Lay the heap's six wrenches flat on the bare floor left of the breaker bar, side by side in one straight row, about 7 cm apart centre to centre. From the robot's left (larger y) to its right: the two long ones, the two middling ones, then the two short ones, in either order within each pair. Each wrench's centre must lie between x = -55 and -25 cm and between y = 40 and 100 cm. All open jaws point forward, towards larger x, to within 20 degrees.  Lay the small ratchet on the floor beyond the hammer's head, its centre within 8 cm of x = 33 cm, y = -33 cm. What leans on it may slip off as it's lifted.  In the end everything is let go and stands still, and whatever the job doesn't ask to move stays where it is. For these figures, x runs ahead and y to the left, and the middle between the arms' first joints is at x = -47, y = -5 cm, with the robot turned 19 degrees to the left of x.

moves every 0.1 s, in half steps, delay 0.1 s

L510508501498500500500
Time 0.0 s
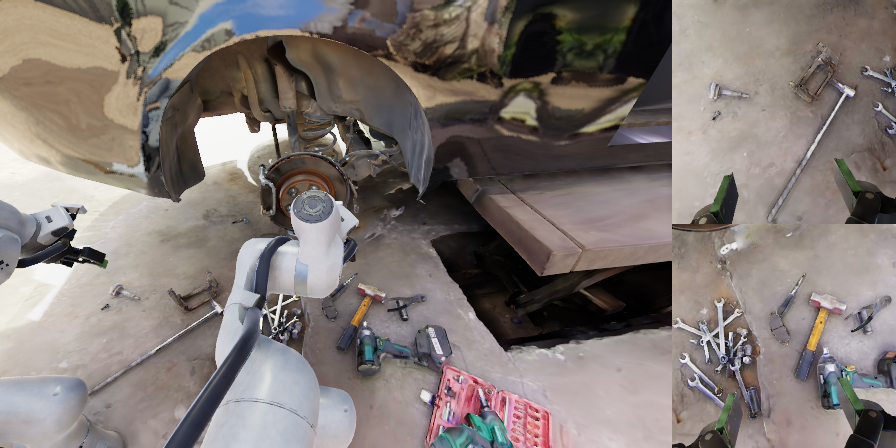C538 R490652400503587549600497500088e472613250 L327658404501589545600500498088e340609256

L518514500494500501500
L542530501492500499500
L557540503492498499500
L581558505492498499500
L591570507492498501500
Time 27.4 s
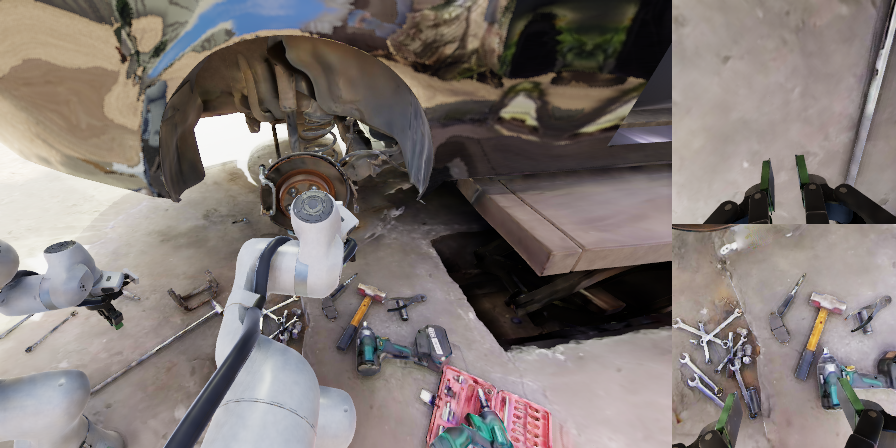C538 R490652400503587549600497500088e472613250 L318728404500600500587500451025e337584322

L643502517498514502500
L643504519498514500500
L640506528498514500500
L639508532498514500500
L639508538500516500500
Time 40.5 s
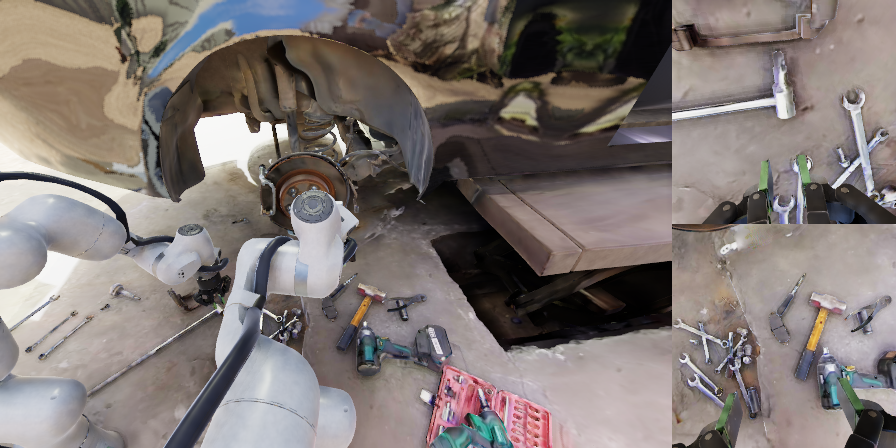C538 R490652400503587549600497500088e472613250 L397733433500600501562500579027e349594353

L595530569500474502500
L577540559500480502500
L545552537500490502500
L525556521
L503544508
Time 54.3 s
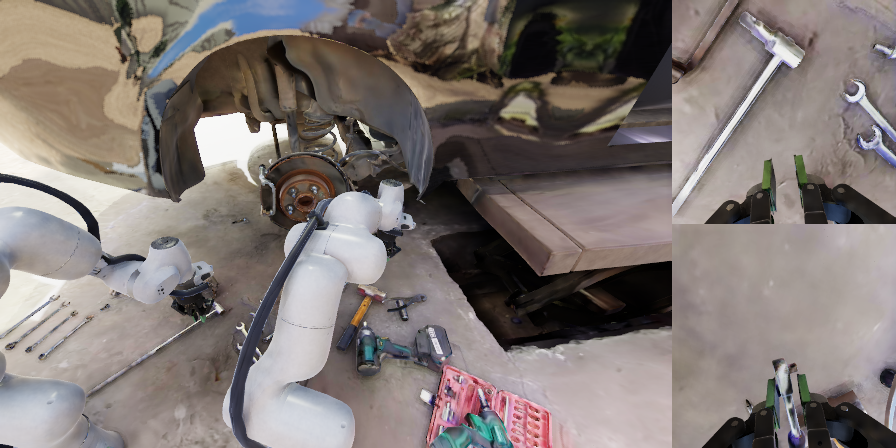C538 R549723481502600500564499423022e497620375 L387731414501600500600499506022e348587337

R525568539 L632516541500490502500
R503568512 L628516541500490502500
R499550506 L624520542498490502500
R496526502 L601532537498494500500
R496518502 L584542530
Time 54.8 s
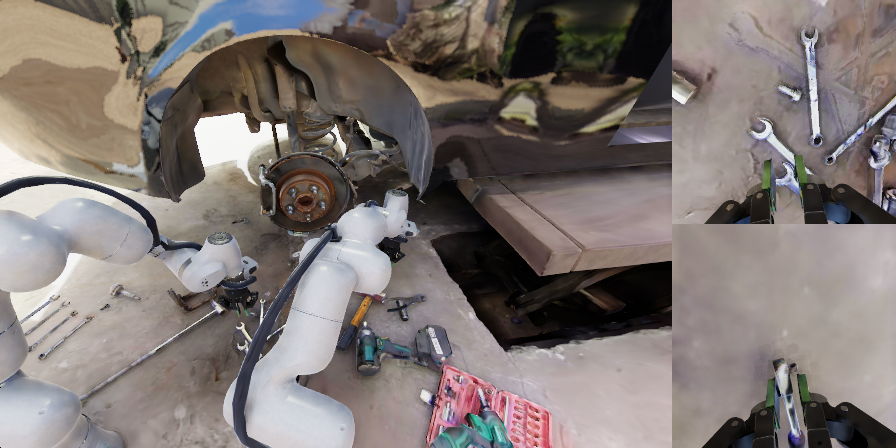C538 R552739485501600499564499423022e501635383 L420736423500600499599500513022e356596355

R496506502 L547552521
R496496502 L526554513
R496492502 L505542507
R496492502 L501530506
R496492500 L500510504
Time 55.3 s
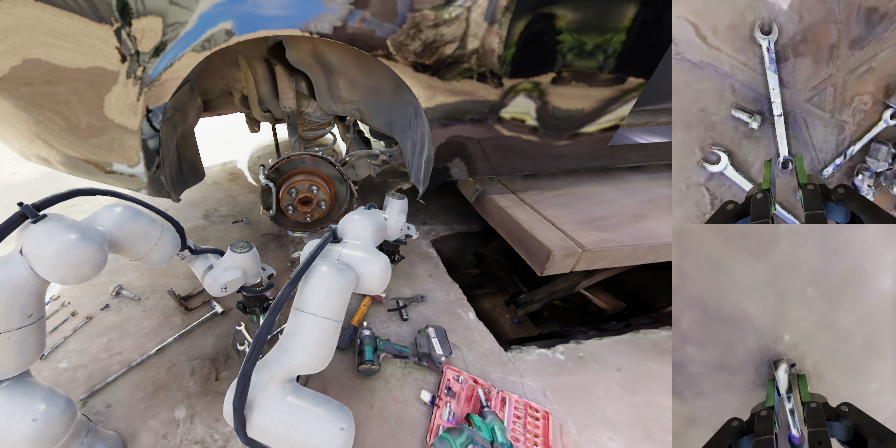C538 R552740485501600500564499423022e502636383 L426748425500600499599500513022e362604365

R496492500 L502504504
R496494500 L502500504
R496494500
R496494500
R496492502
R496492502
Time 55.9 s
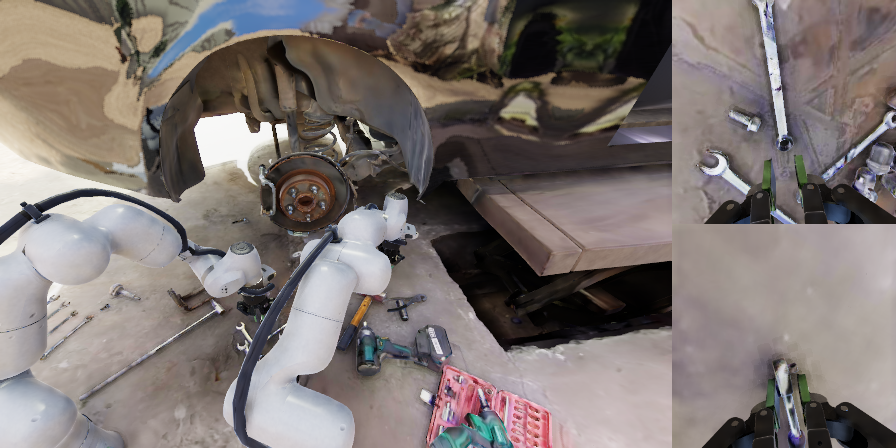C538 R552740486501600500564499423022e502636383 L426748425501600499599500513022e363604365

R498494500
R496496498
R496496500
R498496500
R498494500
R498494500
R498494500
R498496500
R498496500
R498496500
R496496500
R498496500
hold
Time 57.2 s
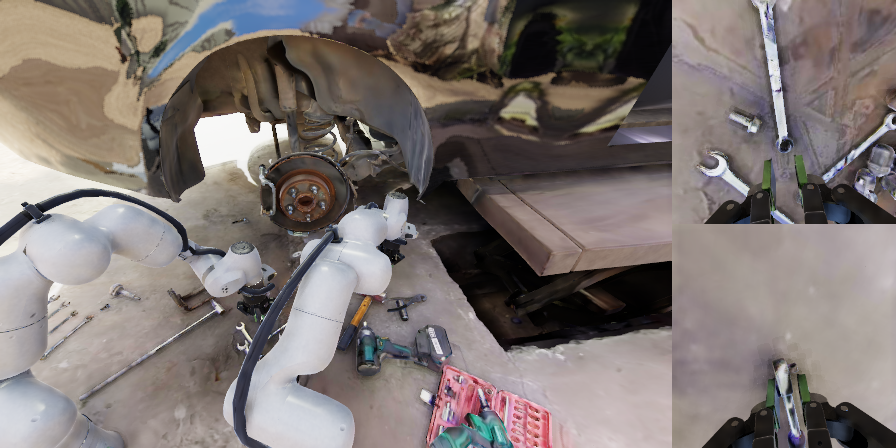C538 R552739486500600500564500423022e502636383 L426748425500600499599500514022e363605365

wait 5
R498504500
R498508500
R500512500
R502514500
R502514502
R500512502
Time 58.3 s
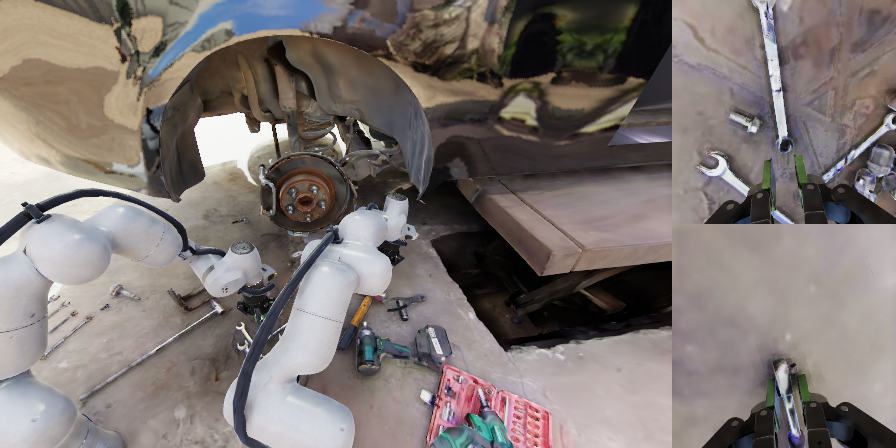C538 R551741485500600500564500423022e502636383 L426748425500600499599500514022e363605365

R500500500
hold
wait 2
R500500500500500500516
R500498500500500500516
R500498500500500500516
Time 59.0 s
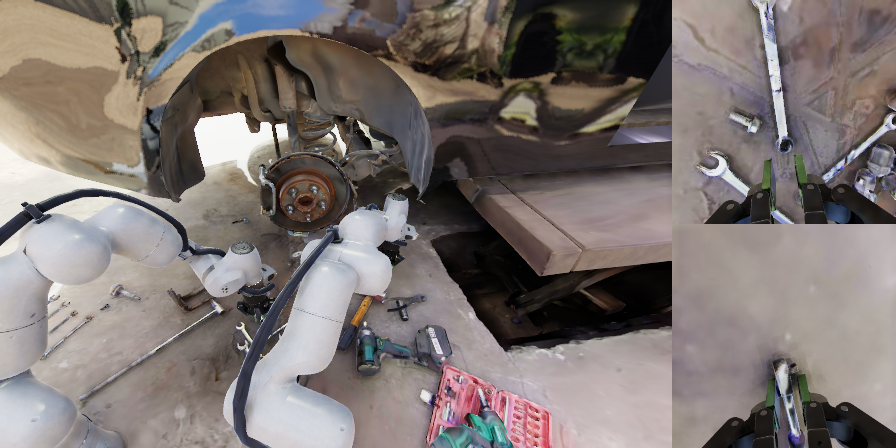C538 R551741485500600500564500423029e502636383 L426748425500600499599500514022e363605365

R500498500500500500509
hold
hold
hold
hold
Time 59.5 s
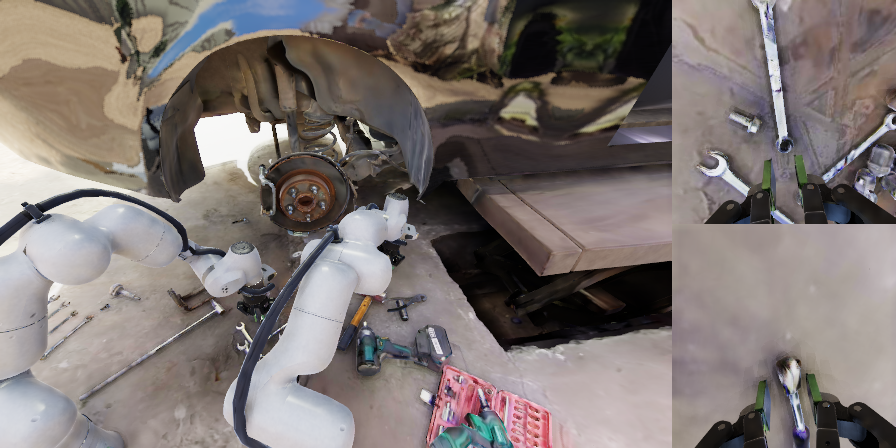C538 R551740486500600500564500423038e502636383 L426748425500600499599500514022e363605365

hold
L499500508
L498500518
L496500539
L494498553
L495498557
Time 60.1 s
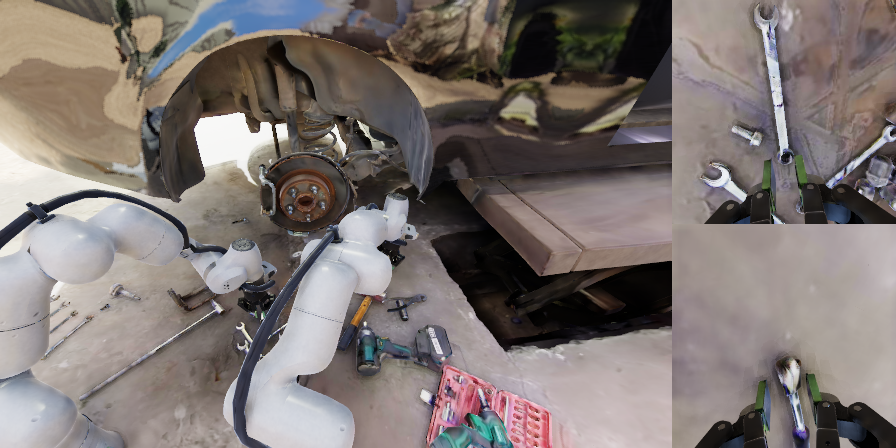C538 R551740485500600500564500423038e502636383 L425748432500600500599500514022e363607367

L496498551
L500498532
L500498520
L501498506
hold
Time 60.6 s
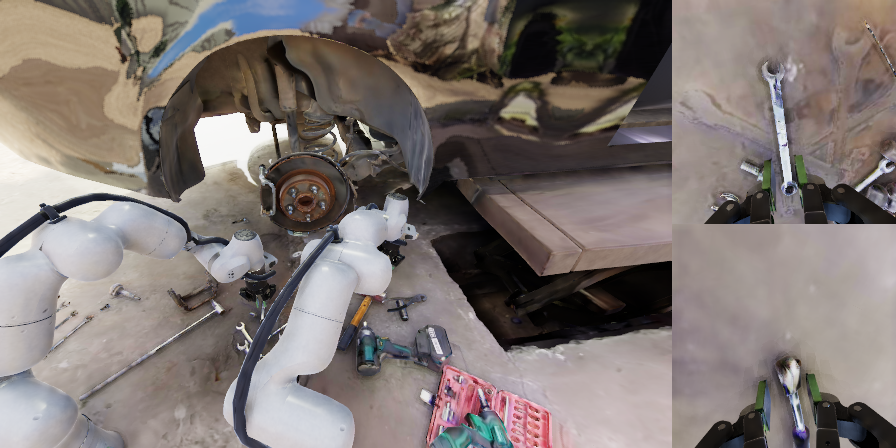C538 R551740485500600500564500423038e502636383 L425748441500600500599500514022e363610371

hold
hold
L500506500
L500512500
L500514500
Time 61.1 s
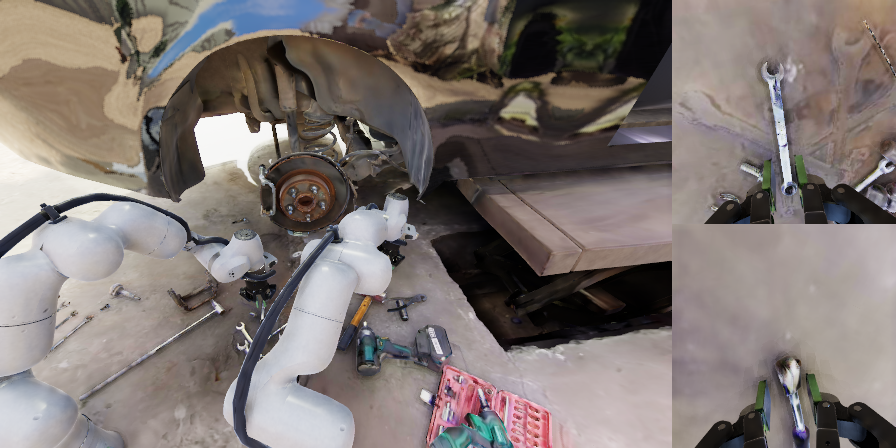C538 R551740485500600500564500423038e502636383 L425749440500600499599500514022e363610371

L500514502
L500512502
L502512502
L502514502
L500514502
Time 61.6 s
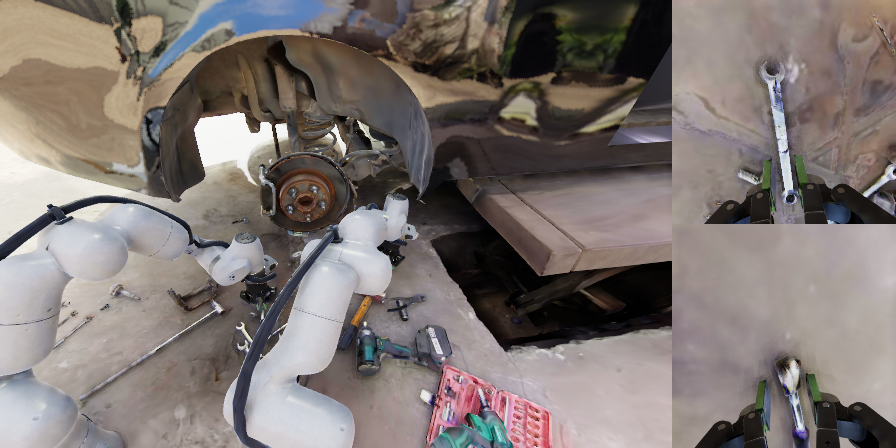C538 R551741485500600500564500423038e502636383 L425752440500600499599500513022e363612373

L500514502
L500512504
L500510504
L500510502
L502510502
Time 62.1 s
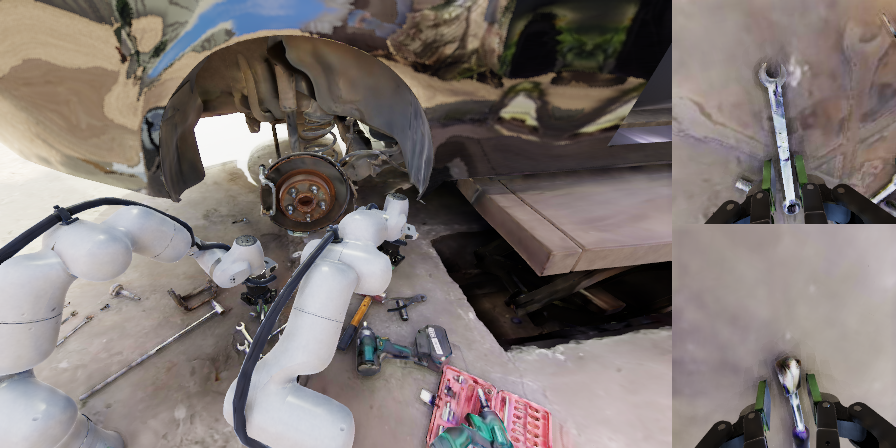C538 R551741485500600500564500423038e502636383 L424755440500600499599500513022e364614374

L502512502
L500512502
L500500500
hold
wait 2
L500500498500500500478
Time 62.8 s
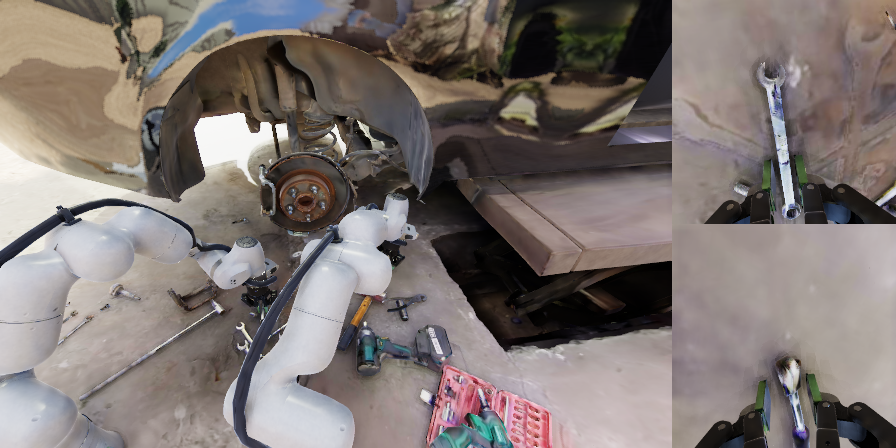C538 R551741485500600500564500423038e502636383 L425756440500600499599500513022e365614374

L500500498500500500478
L500500498500500500481
L500500498500500500491
L500500498500500500491
L500500498500500500491
R500488500 L500488498
R500476500 L500476498
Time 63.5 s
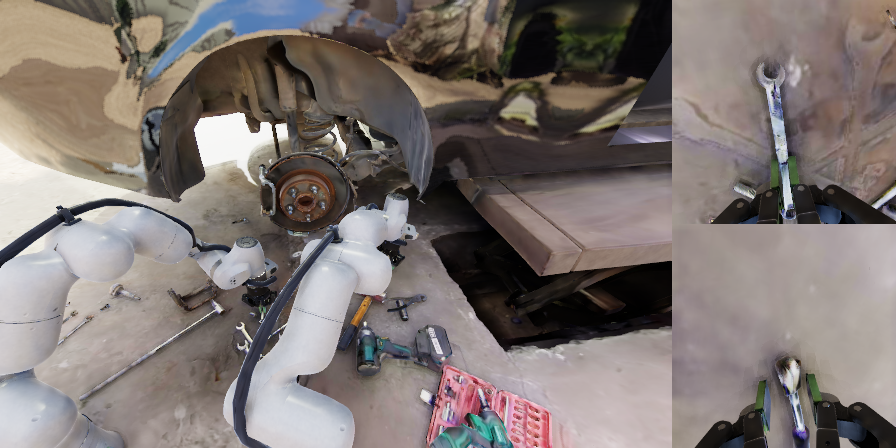C538 R552740486500600500564500423038e502635382 L425756440500600499599500513010e364613373

R498446496 L498446496
R497424494 L495428493
R491400471500496498500 L469410479
R482392448502492496500 L448408466
R469414409505488493500 L407434448
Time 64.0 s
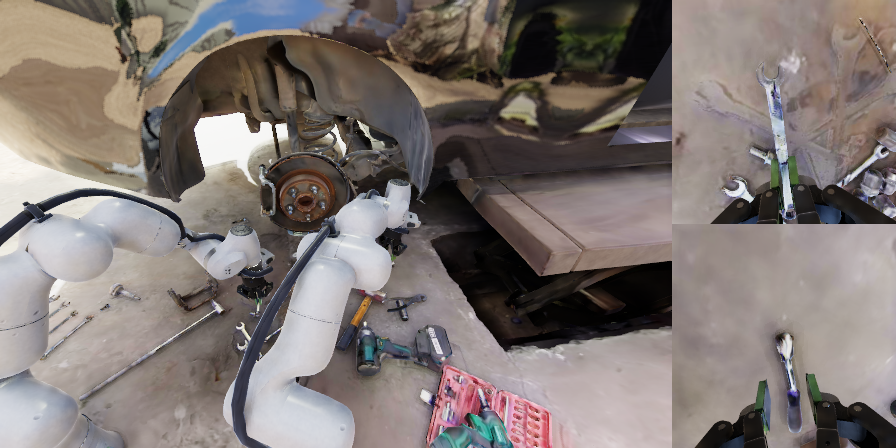C538 R550719482501600501566500425038e499623376 L419737437500600499599500514010e359603365

R476460430505492495500 L435472463
R472480415505490495500 L425492458498504498491
R471480411507484493500 L410490452500510498491
R461468388509482491500 L367480433500510498491
R465478405509484491500 L365480433502510498491
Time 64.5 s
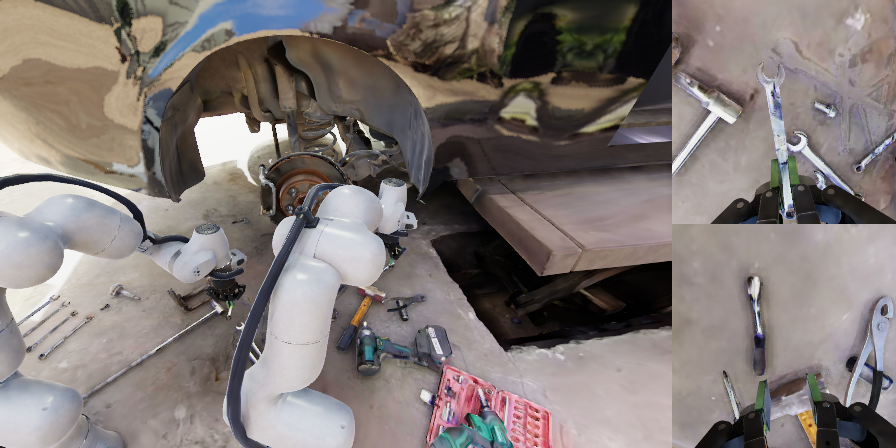C538 R542709458505600507575501434038e491601358 L393731425500600499600500509010e350592348

R476494434507484491500 L382486435500512498491
R485496461507486491500 L379488444500514500491
R488494469507488493500 L369488445500514500491
R492496485504494496500 L367490451500516498491
R497502494 L368492455500516498491
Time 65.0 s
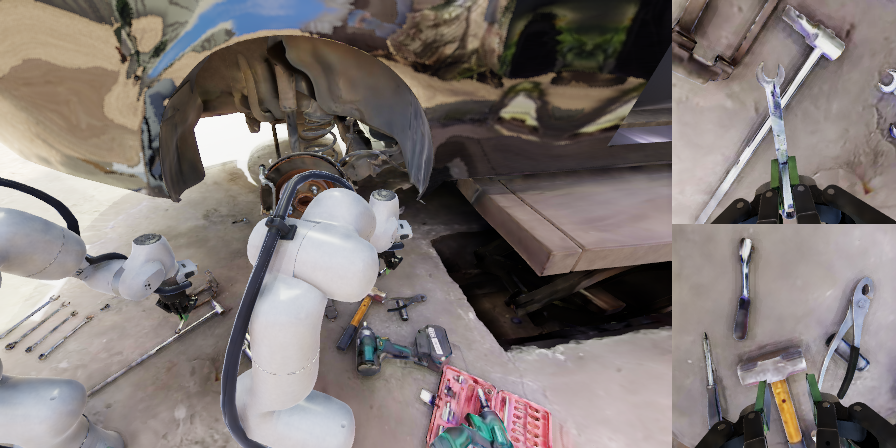C538 R538707448509599514581500442038e487591344 L360729410499600498600500496010e344584327

L367492461500516498491
L367494463500516500491
L362496470500518500491
L360498472500518500491
L362500478500516500491
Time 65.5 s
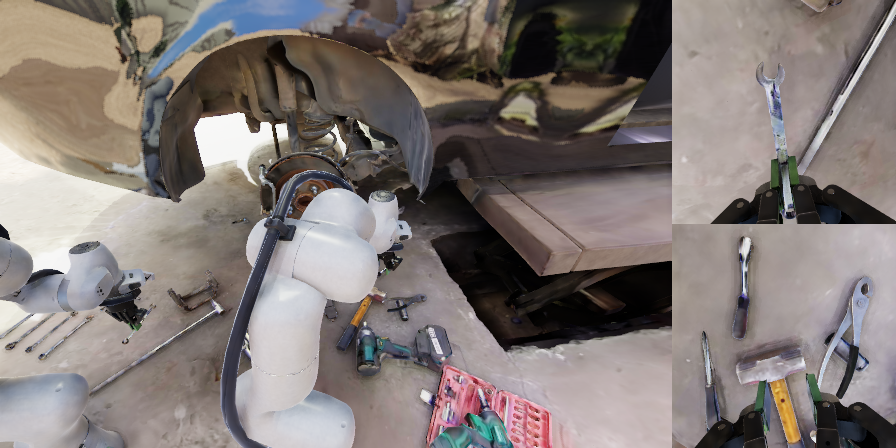C538 R539707448510599513581500442038e486591343 L324728401500600498598500481010e339583317

L364500478500514502491
L373502483500514502491
L382502486498514500491
L394508490498512500491
L400510490498512500491
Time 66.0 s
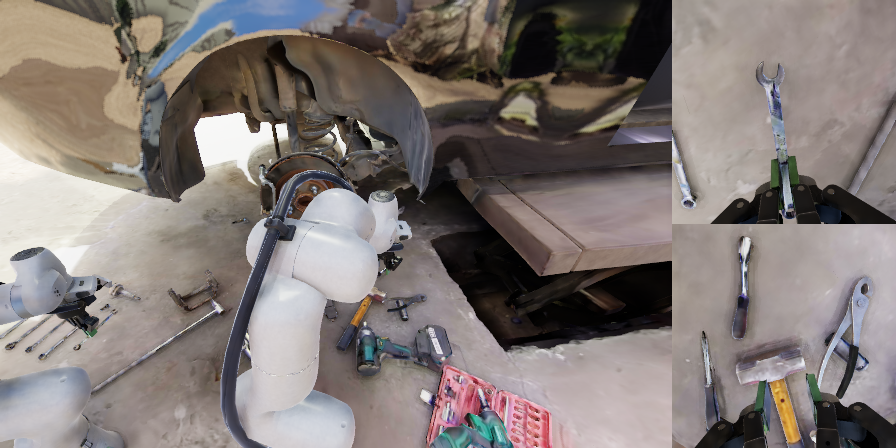C538 R539708448510599513581500442038e486591343 L292728395499600498595500470010e333584321

L420526491500510500491
L435538494
L464552498
L480554502
L492544503
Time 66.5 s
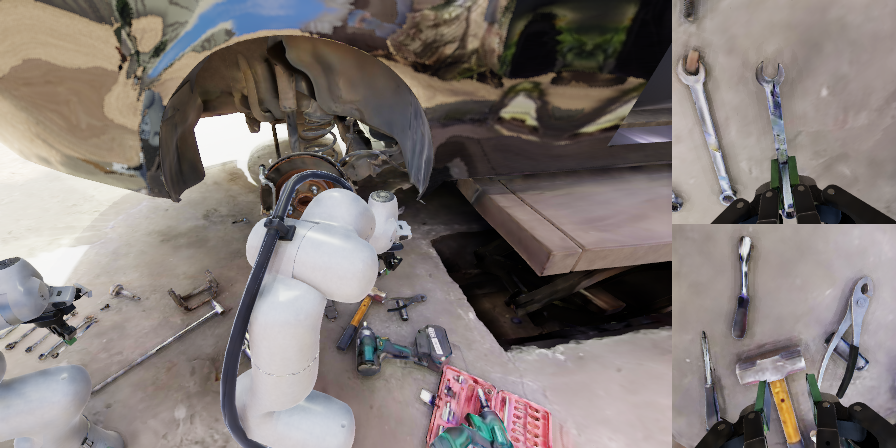C538 R538707448510599513581500442038e486591343 L279738393499600498594500466010e326586333

L496536504
L500522504
L500518504
L498508504
L498502502
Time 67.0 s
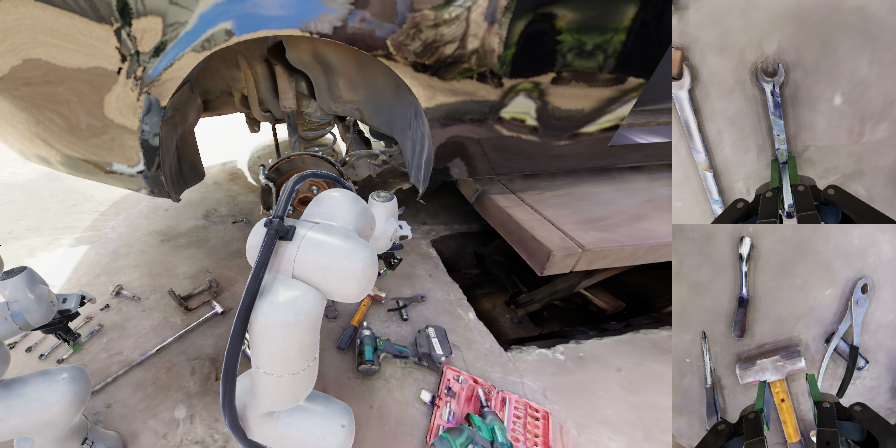C538 R538707448510599513581500442038e486591343 L279744393499600498594500466010e324589340

hold
hold
hold
L498496502500502500514
L500496502500502500511
L500488500500500500511
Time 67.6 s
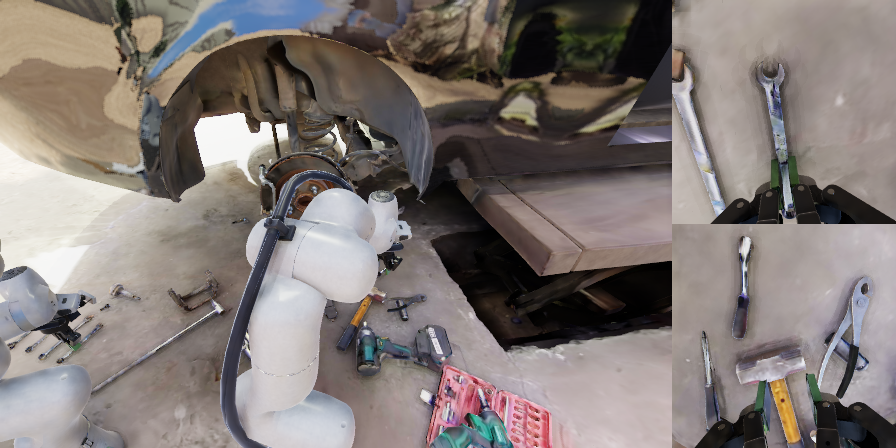C538 R538707448510599513581500442038e486591343 L278744394499600498594500465018e324588339

L500480500
L504454498
L508436497
L547432503
L582440509
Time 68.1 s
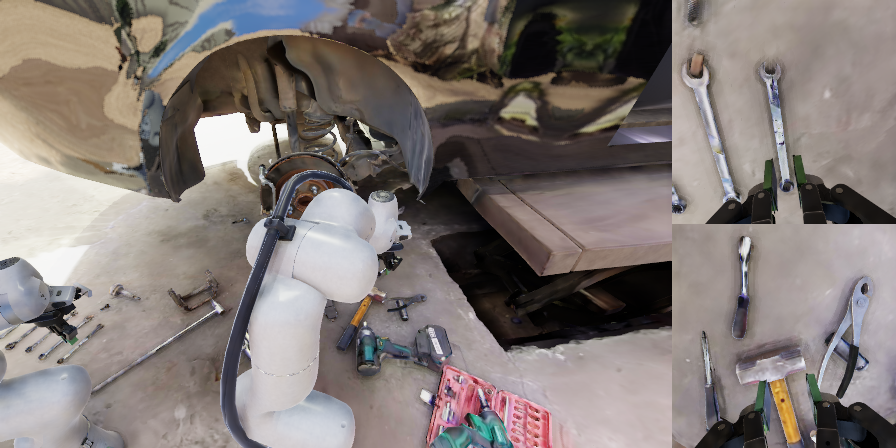C538 R538707448510599513581500442038e486591343 L281732394499600499594500466020e328585329

L621470516498502500500
L631492517500504500500
L637506518500508500500
L637502520500508500500
L635498520500508500500
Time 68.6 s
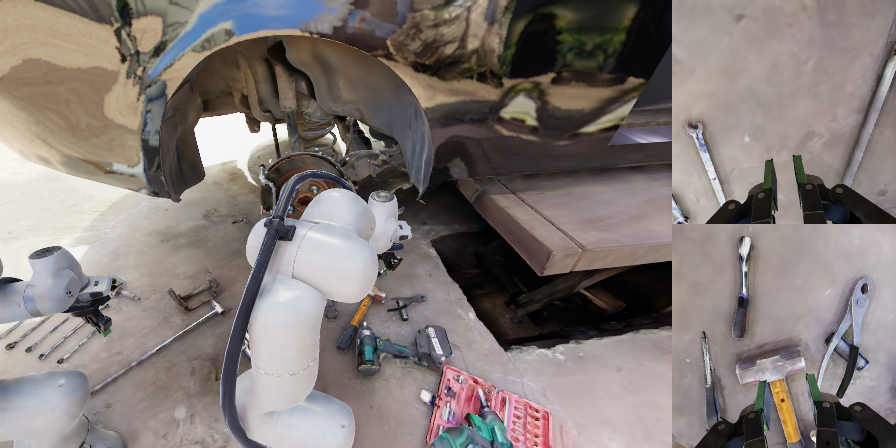C538 R538707448510599513581500442038e486591343 L314728399499600498592500460020e336583318

L637500518500510500500
L637504516500510498500
L637504516502510498500
L635506518502512500500
L637508520500512500500
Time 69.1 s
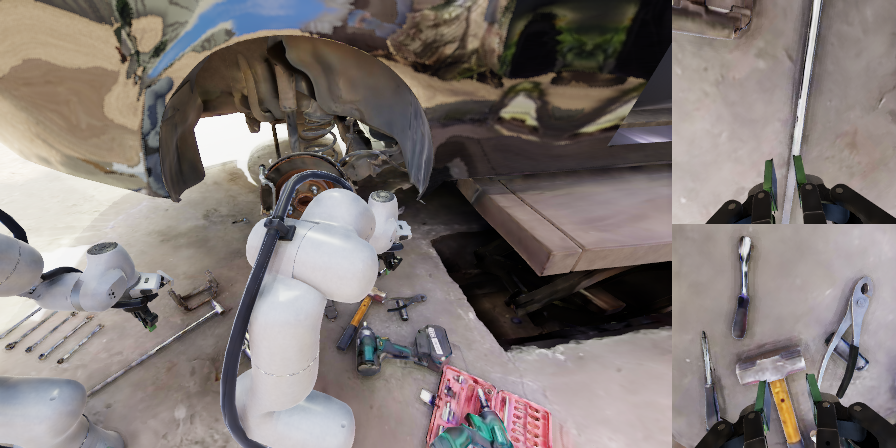C538 R538707448510599513581500442038e486591343 L350729403499600499587500450020e341584319

L637510518498512500500
L637510518500512498500
L637510516500512500500
L635510516500512500500
L635514516500512500500
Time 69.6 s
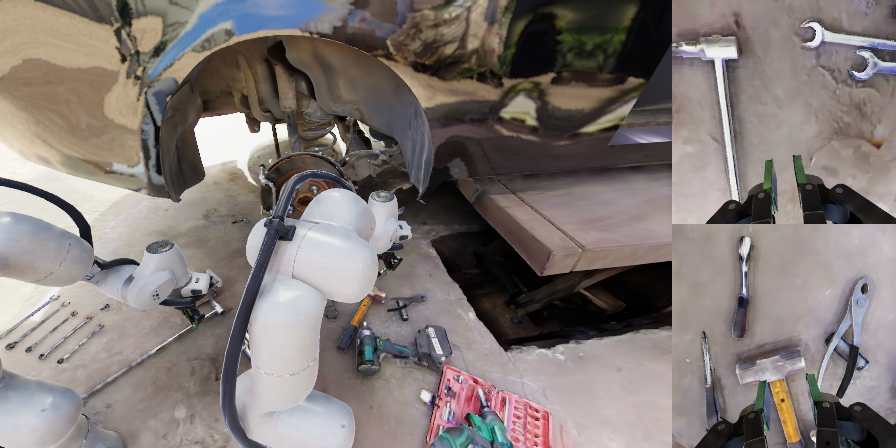C538 R538707448510599513581500442038e486591343 L386731407500600500580500440020e348586331

L637514516500512500500
L635514514500512500500
L635514516500510502500
L631518515500508502500
L627520515500508502500
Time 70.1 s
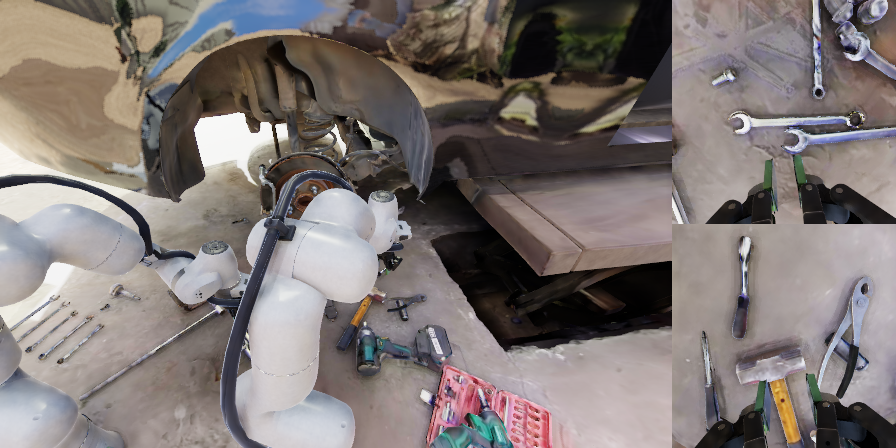C538 R538707448510599513581500442038e486591343 L421734410500600500573500431020e358592347

L604530514498506500500
L584540512
L547552509
L525556505
L506542503
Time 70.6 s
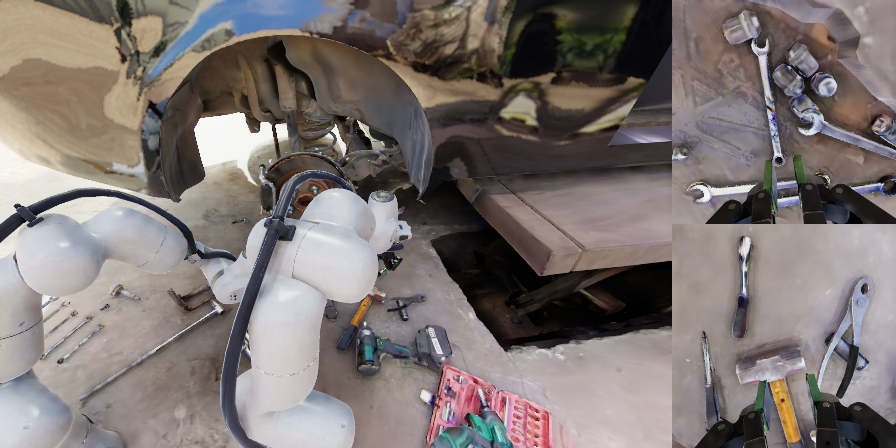C538 R538707448510599513581500442038e486591343 L440745412500600499571499429020e367602359

L502530504
L502512502
L502504502
hold
hold
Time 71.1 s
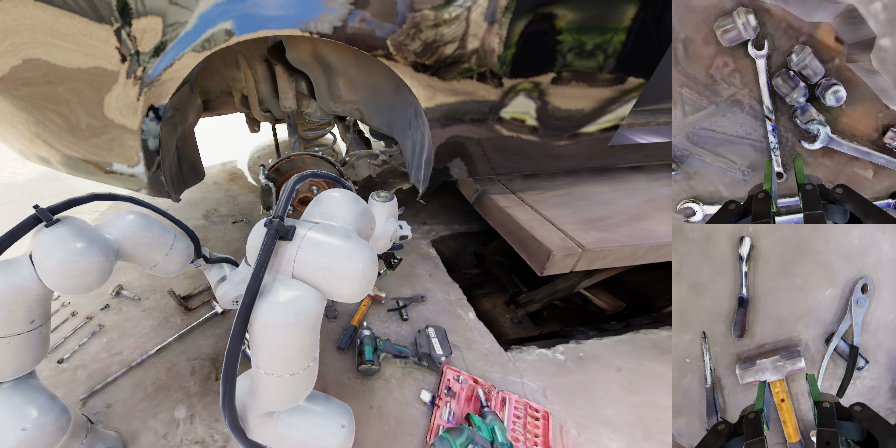C538 R538707448510599513581500442038e486591343 L440748412500600499571499430020e369605361

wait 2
L496506502
L494512503
L493512505
L496512504
L496512502
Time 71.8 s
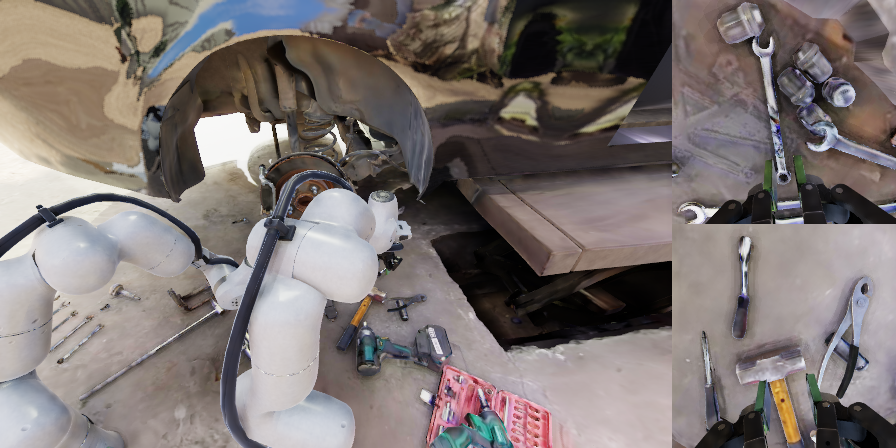C538 R538707448510599513581500442038e486591343 L438750413500600499571500430020e370605362

L496512502
L498514502
L500514502
L500514500
L502514500
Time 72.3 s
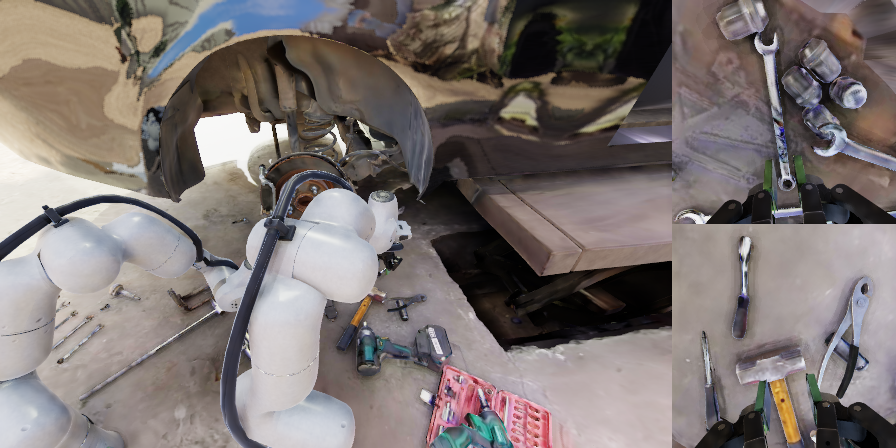C538 R538707448510599513581500442038e486591343 L438753413500600499571500430020e370607364

L502514502
L502514502
L500512502
L500510502
L502510500
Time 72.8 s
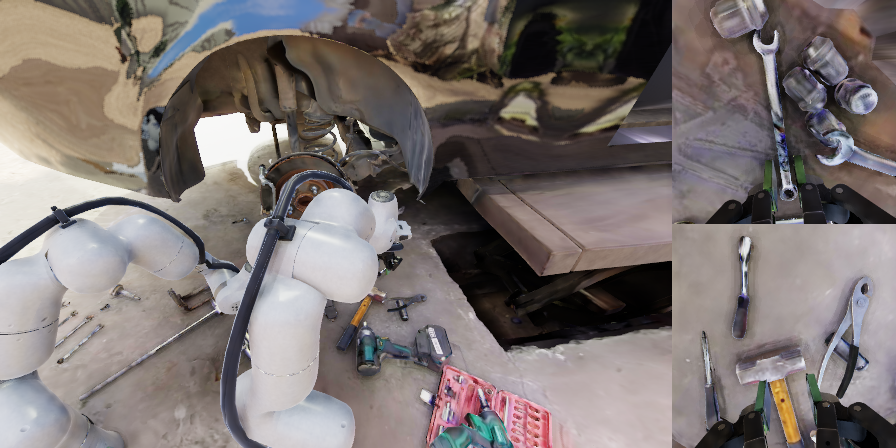C538 R538707448510599513581500442038e486591343 L438756413500600499571500430020e371608365

L502512500
L502512502
L500500500
hold
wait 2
L500500498500500500480
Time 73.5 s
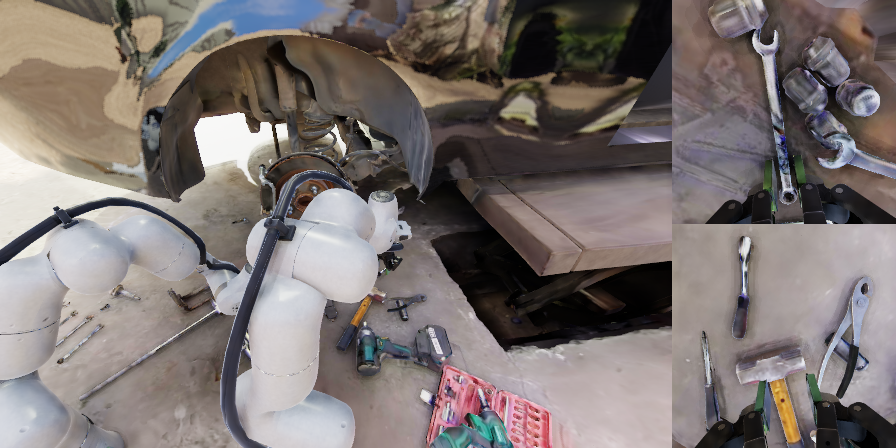C538 R538707448510599513581500442038e486591343 L438757413500600499571500430020e372609365

L498500498500500500480
L498500498500500500483
L500500498500500500492
L500500498500500500492
L500500498500500500492
L494488497
L489478493
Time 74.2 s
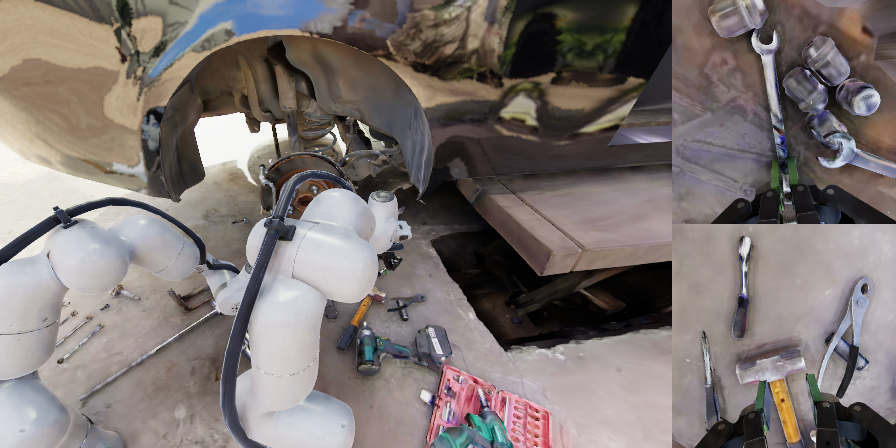C538 R538707448510599513581500442038e486591343 L437756413500600499571500430009e370607363

L480450488
L474432481
L447412476
L425406475
L389428479498498500492
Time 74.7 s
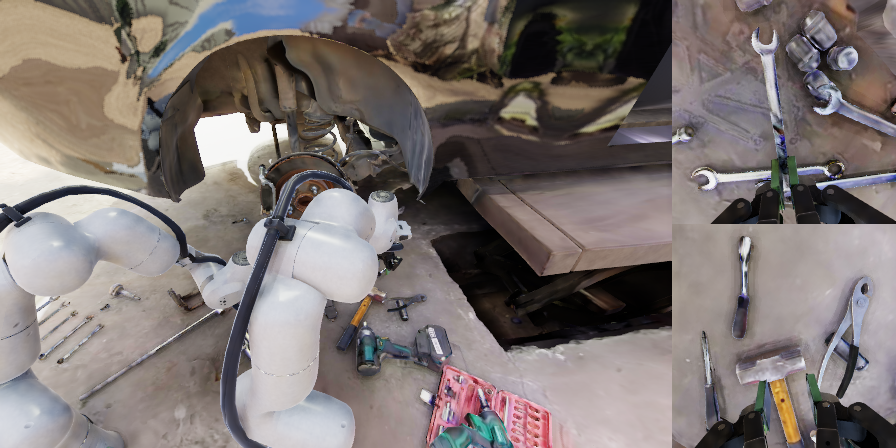C538 R538707448510599513581500442038e486591343 L427739409499600500571500430009e362597352

L369454483498496500492
L357480486500492498492
L360482490502490496492
L360484488502490498492
L360484490500490500492
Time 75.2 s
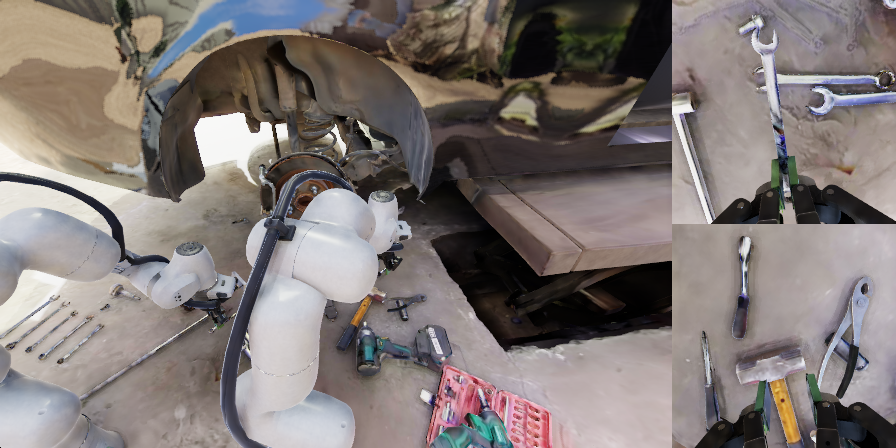C538 R538707448510599513581500442038e486591343 L390731406500600500577500436009e349586333

L360486488500488500492
L359488484500488498492
L359488478502488498492
L358490474502486498492
L360492470502486500492
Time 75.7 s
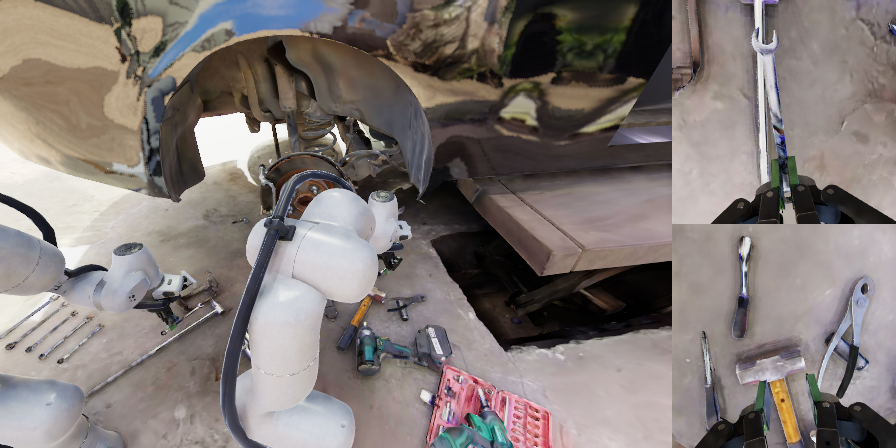C538 R538707448510599513581500442038e486591343 L353728402500600500584500446009e342584317

L361496466500488500492
L362498460500488500492
L364498456500488500492
L374498454500488502492
L382500457500488500492
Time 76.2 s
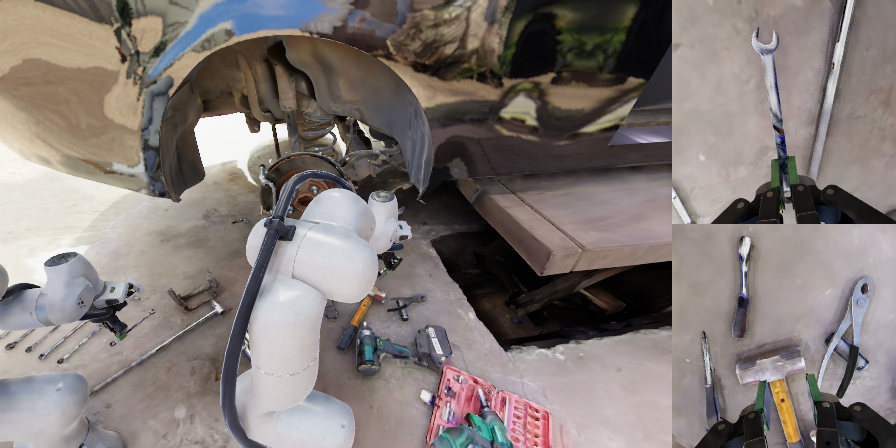C538 R538707448510599513581500442038e486591343 L317728391500600501591500458009e338584308

L395506464500490500492
L401510465500492500492
L421528475500494502492
L435542479500494500492
L463554490
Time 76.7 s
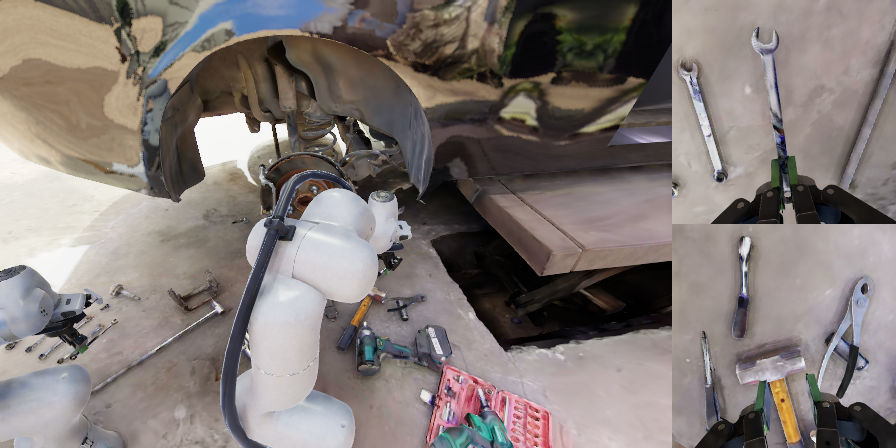C538 R538707448510599513581500442038e486591343 L295733382500600501594500465009e335584312

L477554497
L495546505
L496540504
L498526504
L498518502
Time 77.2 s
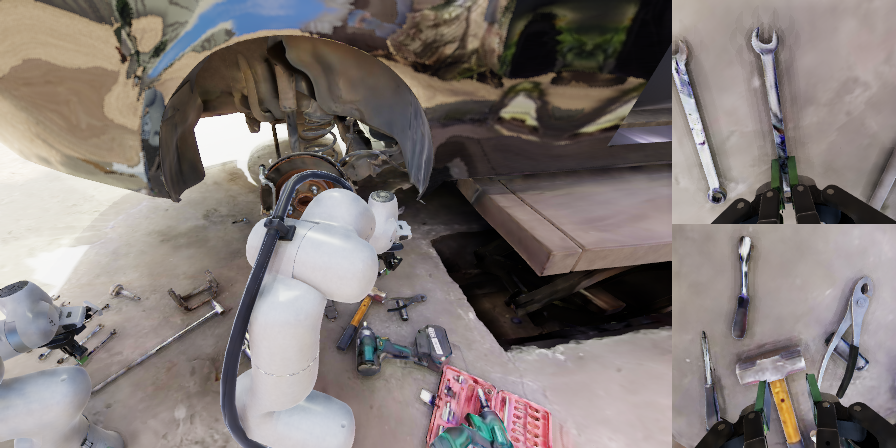C538 R538707448510599513581500442038e486591343 L293744382500600501594500466009e328585328

L498506502
L498502502
hold
hold
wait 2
L498498502500500500514
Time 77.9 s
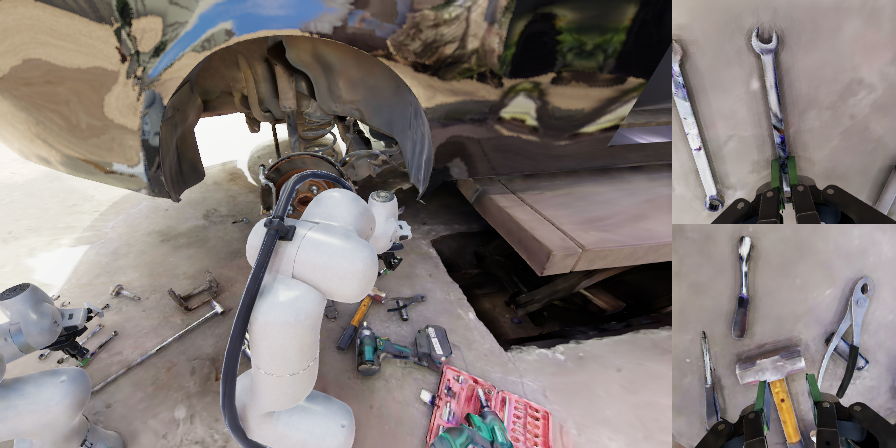C538 R538707448510599513581500442038e486591343 L293745382500600501594500466009e328585330

L498496502500500500512
L500488500500500500511
L500478500
L498450498
L496430496
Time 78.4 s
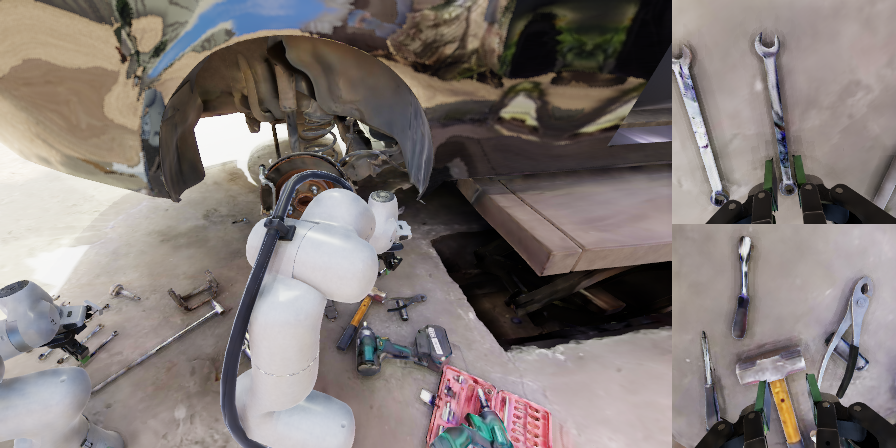C538 R538707448510599513581500442038e486591343 L292741383500600502594500465020e330585323

L476404505
L459392513502500500500
L429394526
L413406528502502498500
L409428531502500498500
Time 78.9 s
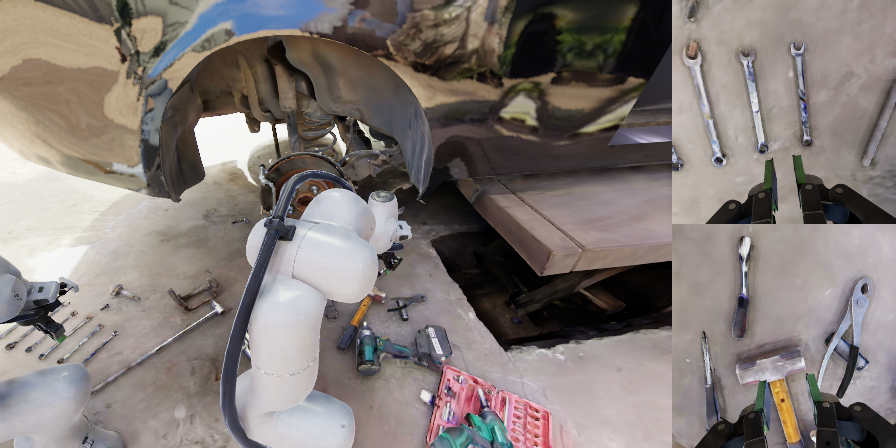C538 R538707448510599513581500442038e486591343 L279715388500600504594501465020e335584305

L421440531504500498500
L441454525
L450462520504500498500
L467476512
L479484509502500498500
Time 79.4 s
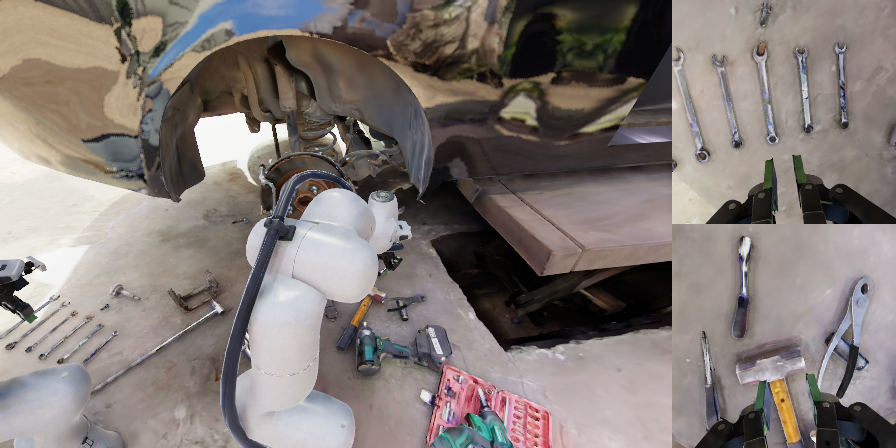C538 R538707448510599513581500442038e486591343 L263703394502600508594501466020e332584308

L492494503
L496498502
hold
hold
hold
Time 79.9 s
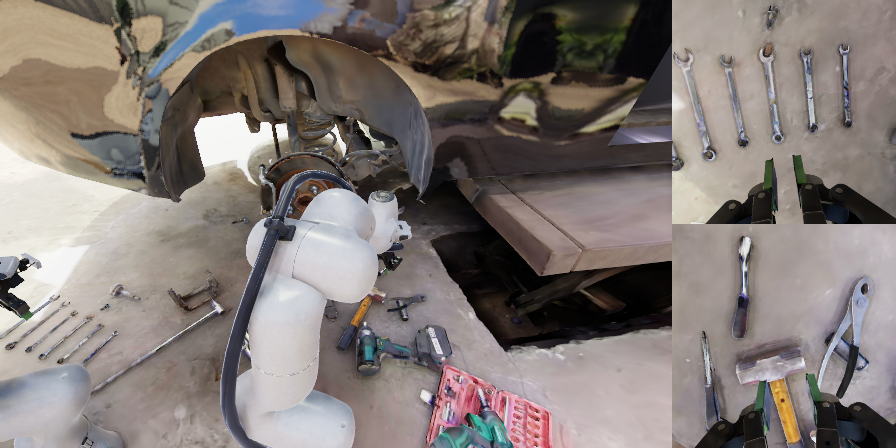C538 R538707448510599513581500442038e486591343 L262702394502600507594500465020e332584309

hold
hold
hold
hold
hold
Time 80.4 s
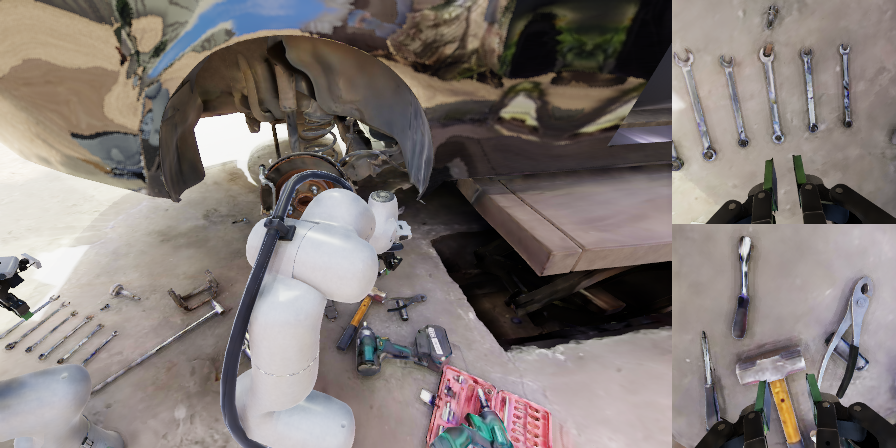C538 R538707448510599513581500442038e486591343 L262702394502600508594500465020e332584309

hold
hold
hold
hold
hold
